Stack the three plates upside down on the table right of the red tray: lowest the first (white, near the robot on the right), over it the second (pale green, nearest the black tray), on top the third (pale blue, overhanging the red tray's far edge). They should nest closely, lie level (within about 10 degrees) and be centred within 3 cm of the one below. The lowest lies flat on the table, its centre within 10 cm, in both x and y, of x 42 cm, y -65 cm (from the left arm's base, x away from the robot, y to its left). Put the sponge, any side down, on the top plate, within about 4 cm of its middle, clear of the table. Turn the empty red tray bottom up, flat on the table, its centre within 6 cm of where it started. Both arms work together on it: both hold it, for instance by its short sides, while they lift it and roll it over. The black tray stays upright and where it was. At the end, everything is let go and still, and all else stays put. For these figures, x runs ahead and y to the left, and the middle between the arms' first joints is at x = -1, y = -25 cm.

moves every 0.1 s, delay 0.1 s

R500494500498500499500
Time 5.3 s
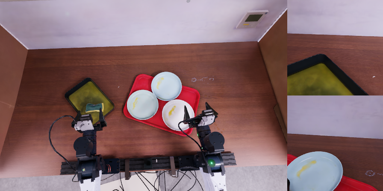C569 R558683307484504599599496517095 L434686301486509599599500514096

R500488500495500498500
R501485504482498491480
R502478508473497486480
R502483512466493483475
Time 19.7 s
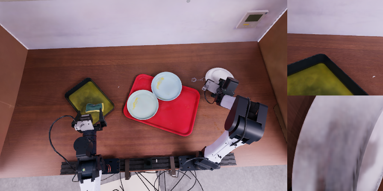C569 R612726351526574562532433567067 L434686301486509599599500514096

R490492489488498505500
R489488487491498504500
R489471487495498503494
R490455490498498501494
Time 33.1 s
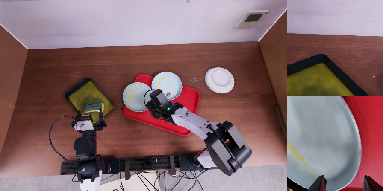C569 R503717314459584536552554433031 L434686301486509599599500514096

R501505499500502497500
R501505499
R501503500
hold
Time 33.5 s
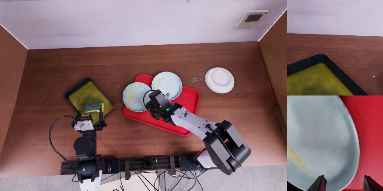C569 R503718314461585536552553433031 L434686301486509599599500514096

hold
hold
hold
R498506500
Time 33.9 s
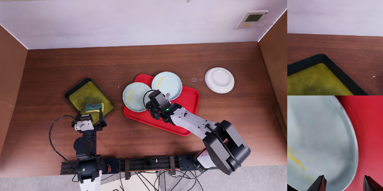C569 R504718314462585537552553433031 L434686301486509599599500514096

R497513500502499500500
R498517499
R501519497
R502516499499500499495
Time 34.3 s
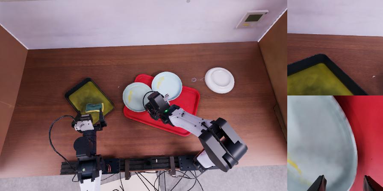C569 R503722314461584538552554434031 L434686301486509599599500514096

R500514500499500499495
R499512502500500500491
R499512502500500500494
R499510501500500500494
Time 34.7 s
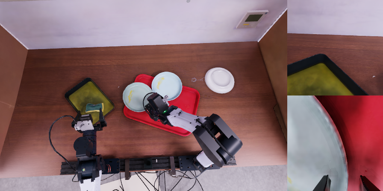C569 R502727315462584538552553434021 L434686301486509599599500514096

R499507501
R499503501
hold
hold
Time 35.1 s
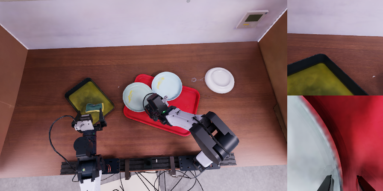C569 R502729315462585538553553433018 L434686301486509599599500514096

hold
hold
hold
R499501501500500500492
R499501502500500500493
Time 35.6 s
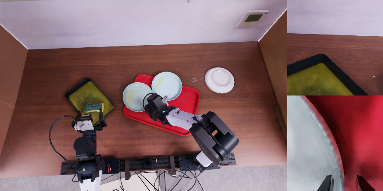C569 R502729315462584538552553434014 L434686301486509599599500514096

R499501502500500500494
R498500502
R498498502500500500490
R499498502500500500492
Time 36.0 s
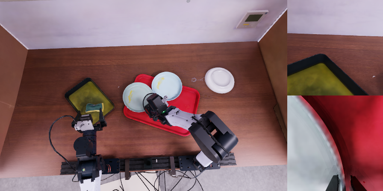C569 R502730315462584538552553434004 L434686301486509599599500514096

R499498502
R499498502
R499498502
R499498502
R499498502
R499498502
R499498502
R499498502
R499498502
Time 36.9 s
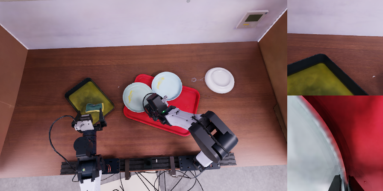C569 R502729315462585538552553433004 L434686301486509599599500514096

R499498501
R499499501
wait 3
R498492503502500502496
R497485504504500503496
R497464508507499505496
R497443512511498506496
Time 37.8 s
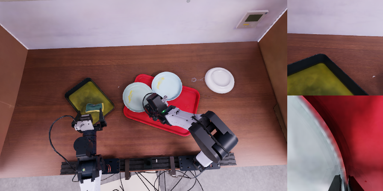C569 R502729315462585537553553433004 L434686301486509599599500514096

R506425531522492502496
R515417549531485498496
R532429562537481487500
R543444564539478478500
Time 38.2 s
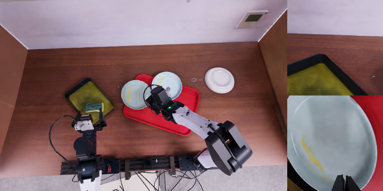C569 R504710325458576550555565448000 L434686301486509599599500514096

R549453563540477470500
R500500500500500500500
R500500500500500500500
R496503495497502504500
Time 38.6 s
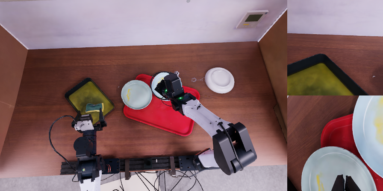C569 R512701337462569561569566469000 L434686301486509599599500514096

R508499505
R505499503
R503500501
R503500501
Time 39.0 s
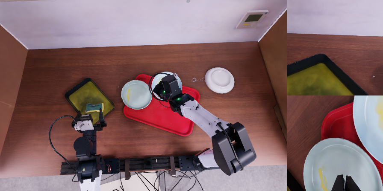C569 R513701338462569562568566468000 L434686301486509599599500514096

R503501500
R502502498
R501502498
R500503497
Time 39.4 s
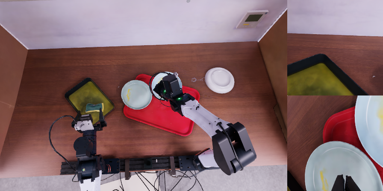C569 R514701339463568563568566469000 L434686301486509599599500514096

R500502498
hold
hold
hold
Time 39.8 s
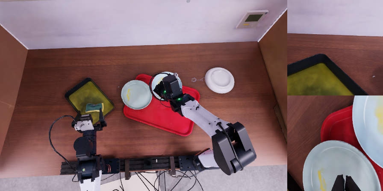C569 R514702339463568563568566469000 L434686301486509599599500514096

R498492498499500501514
R496484497498501501506
R484482485491506506514
R471474479487511511510
R457479467481519516520
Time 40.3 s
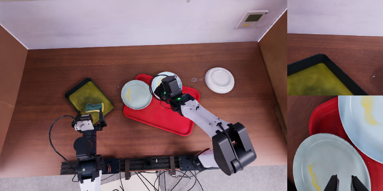C569 R512703332464576554568561459017 L434686301486509599599500514096

R454489459477526517513
R462506461478528514508
R471519468481528511500
R484532484487522506500
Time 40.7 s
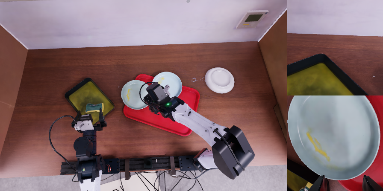C569 R500704319463583543553556436030 L434686301486509599599500514096

R494544492491516503500
R502539496495510500500
R503530495496506498500
R501514497498504498500
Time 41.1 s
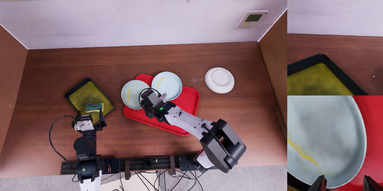C569 R497715316465584540540553425031 L434686301486509599599500514096

R500508498499503498500
R500506498
R500505498
R500505498
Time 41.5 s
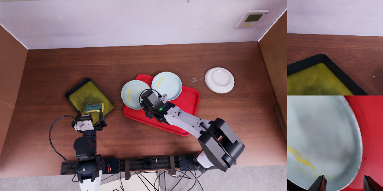C569 R497716316465585540539552424031 L434686301486509599599500514096

R500505498
R500504498
R500503499
hold
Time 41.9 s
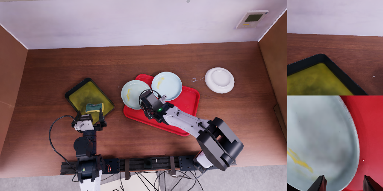C569 R497718315467585540539551424031 L434686301486509599599500514096

hold
hold
hold
R499507501501499500500
R499514502502500501500
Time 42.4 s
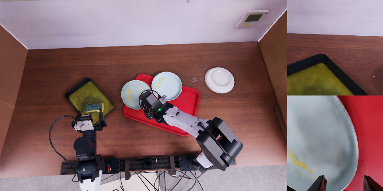C569 R497718316467585541539551424031 L434686301486509599599500514096

R500519500
R502520498
R501517499500500499496
R500514500
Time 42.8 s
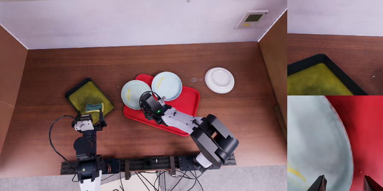C569 R497724316467584542538553424029 L434686301486509599599500514096

R500513500500500499491
R500513501500500500493
R500510502500500500494
R500508502
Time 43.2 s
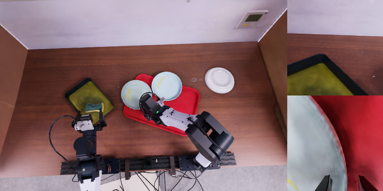C569 R496728316467585542539553424020 L434686301486509599599500514096

R500504502
R500501502
R500499503
R499499503
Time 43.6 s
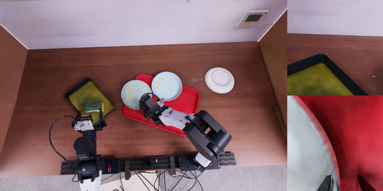C569 R497729316468585541539552424018 L434686301486509599599500514096

R499499503
R500499503
R500499502
hold
hold
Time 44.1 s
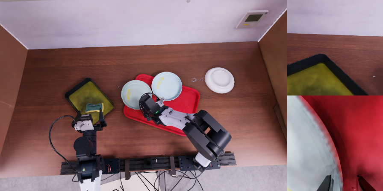C569 R496729317468585542539552424018 L434686301486509599599500514096

R500500501500499500492
R499501502500499500492
R498501501500499500493
R498501501
R498499501500499500491
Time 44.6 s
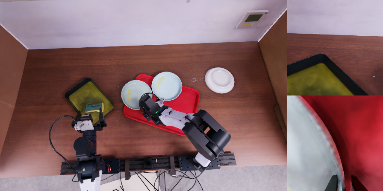C569 R496730317468585542539552424006 L434686301486509599599500514096

R498498501500499500493
R498498501
R498498501
R498498501
R498498501
R498498501
R498498501
R498498501
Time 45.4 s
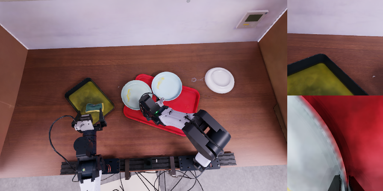C569 R496729317467585542539553424004 L434686301486509599599500514096

hold
hold
hold
hold
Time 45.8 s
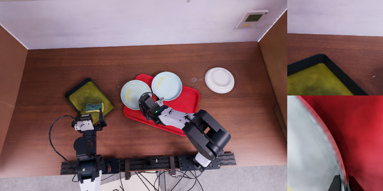C569 R496729317467585542539553425004 L434686301486509599599500514096

R501499499499499499496
R502498498499498498496
R503494498499496496496
R505490496498493494496
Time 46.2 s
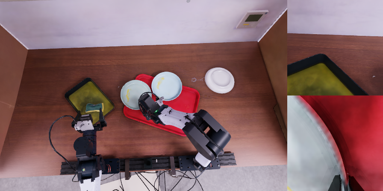C569 R496728317469586541541551425004 L434686301486509599599500514096

R507487496498491492496
R508485495498490491496
R508484497499489491496
R508484498499489492496
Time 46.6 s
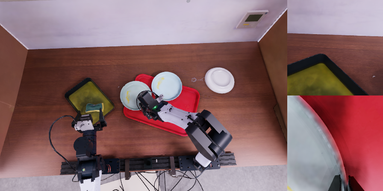C569 R498725316474591534553542426004 L434686301486509599599500514096

R507486500500491494496
R506488501501493495496
R504491501502496497496
R503492501502498499496
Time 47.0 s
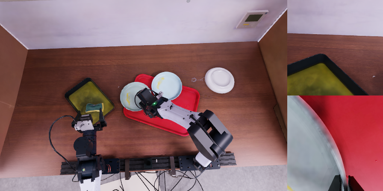C569 R499723316477593530561538430004 L434686301486509599599500514096

R502493500
R502494500
R502494500
R503494500
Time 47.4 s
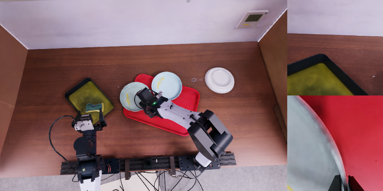C569 R499723316478593530562537431004 L434686301486509599599500514096

R502494500
R502495501
R501495502
R501496502
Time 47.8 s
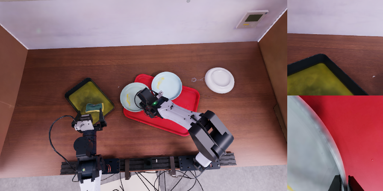C569 R500723315478593530563537431004 L434686301486509599599500514096

R501497501
hold
hold
hold
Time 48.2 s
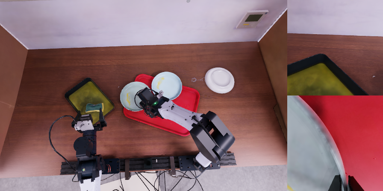C569 R500722316478593531562538431004 L434686301486509599599500514096

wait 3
R501499501500499499496
R501498501500498498496
R503494502499495496496
R504489503499493494496
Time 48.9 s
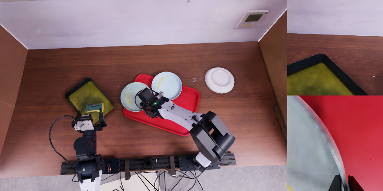C569 R501722315479593530563536431004 L434686301486509599599500514096

R504482508500489492496
R504479511501487490496
R504476514502485490496
R503476517503484489496
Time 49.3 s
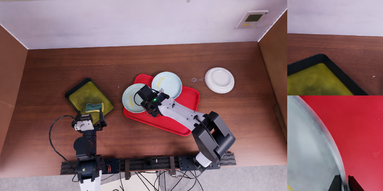C569 R505717314488596524574525437004 L434686301486509599599500514096

R503475519503482488496
R504476520502480486496
R504479523502478484496
R505483525502475481496
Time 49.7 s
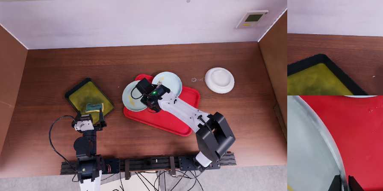C569 R507707318496597525586516451004 L434686301486509599599500514096

R504484528502472479496
R503483531503469477496
R499481534504468476496
R497480535504467474496
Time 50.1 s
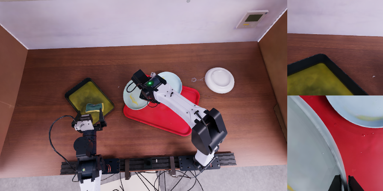C569 R508699326509596527597497477004 L434686301486509599599500514096

R491478534505465473496
R487478533505465473496
R485478530505467475496
R487480529505469476496
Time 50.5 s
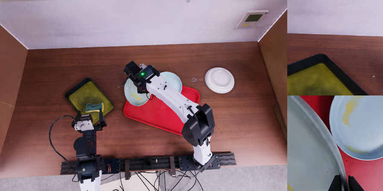C569 R505689335521590538596474507004 L434686301486509599599500514096

R505481532504475481496
R521481535504480484496
R536482536503485488496
R548478541504489491496
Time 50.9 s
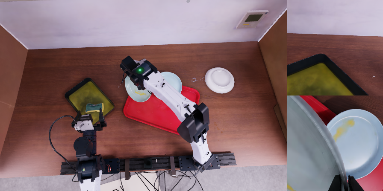C569 R507684343525585546589461524004 L434686301486509599599500514096

R557475536504490493496
R559474531505490494496
R560478527505490494496
R561484525504489494496
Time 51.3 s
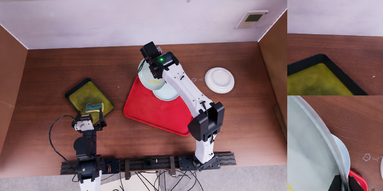C569 R529676358526579555585454525004 L434686301486509599599500514096

R562491524504489493496
R562495524504488492496
R562499524504487491496
R561501524505486490496
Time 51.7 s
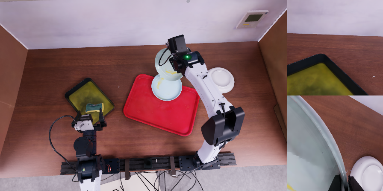C569 R552672368528571565581447523004 L434686301486509599599500514096

R562505524506485488496
R561507524507484486496
R562508522507484483496
R562509520508483481496
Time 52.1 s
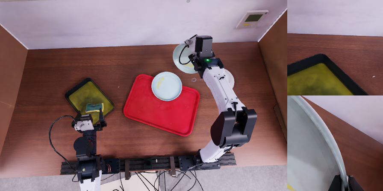C569 R574673376531559575574435521004 L434686301486509599599500514096

R563505514509483476496
R563503510510484473496
R561503502509485468496
R559503497508487465496
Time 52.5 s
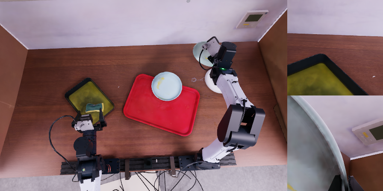C569 R603669380537530588550414508004 L434686301486509599599500514096

R551516491504489464496
R544528489502491464496
R527552491497493472496
R515567493493494480496
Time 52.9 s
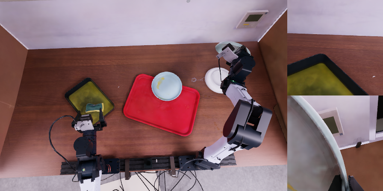C569 R620666375542502591518402494004 L434686301486509599599500514096

R503566499492494489496
R496557503493494495496
R496542505495495498496
R496534504496496499496
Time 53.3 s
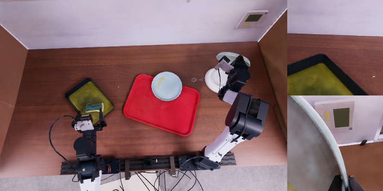C569 R623681373540500592505400498004 L434686301486509599599500514096

R497528504496496499496
R497525503496497500496
R498522503497497500496
R498519503497497500496
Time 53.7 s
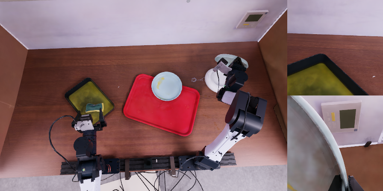C569 R623684373539500592504400499004 L434686301486509599599500514096

R498519503497497501496
R498519503497497501496
R498519503497497501496
R498516503497498501496
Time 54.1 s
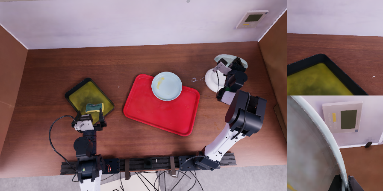C569 R623687374538502592505400500004 L434686301486509599599500514096

R499507502
hold
hold
hold
